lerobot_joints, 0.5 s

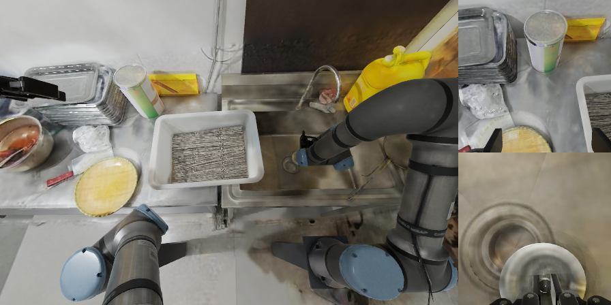R joints -88 -141 -121 -6 103 -79, 496 -416 -208, 3 22 -97, 99 -16 -1, 14. L joints -45 -54 -110 -85 70 42, 381 421 427, 49 0 -87, -2 -100 -1, 88. Camera 80 -8 757, 42 0 -91, -1 -100 -1
{"right_j1.pos": -88.2, "right_j2.pos": -141.2, "right_j3.pos": -121.1, "right_j4.pos": -5.6, "right_j5.pos": 102.8, "right_j6.pos": -78.6, "right_grip.pos": 16, "left_j1.pos": -44.9, "left_j2.pos": -54.2, "left_j3.pos": -109.7, "left_j4.pos": -84.8, "left_j5.pos": 69.9, "left_j6.pos": 42.0, "left_grip.pos": 100}

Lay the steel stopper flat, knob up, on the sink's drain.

{"right_j1.pos": -84.9, "right_j2.pos": -141.2, "right_j3.pos": -125.3, "right_j4.pos": -0.5, "right_j5.pos": 102.6, "right_j6.pos": -75.0, "right_grip.pos": 0, "left_j1.pos": -44.9, "left_j2.pos": -54.2, "left_j3.pos": -109.7, "left_j4.pos": -84.8, "left_j5.pos": 69.9, "left_j6.pos": 42.0, "left_grip.pos": 100}
